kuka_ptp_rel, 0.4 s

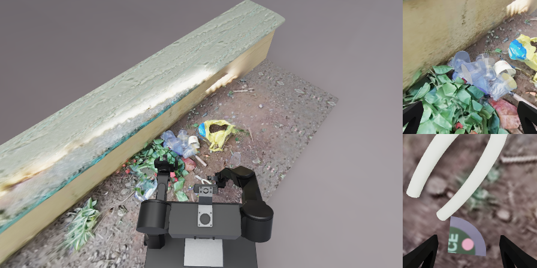R joints -45 8 111 -27 -32 33 6, 394 -108 16, 0 25 -97, 100 3 0, 65. L joints -5 -6 1 105 4 0 -33, 439 238 325, 92 1 -38, 0 -100 -4, 99. Camera -165 29 1596, 53 0 -85, 3 -100 2

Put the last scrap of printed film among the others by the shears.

R: PTP_REL {A1 0.05, A2 0.16, A3 -0.16, A4 -0.07, A5 -0.18, A6 0.04, A7 0.16}
R: GRIP(43.2)
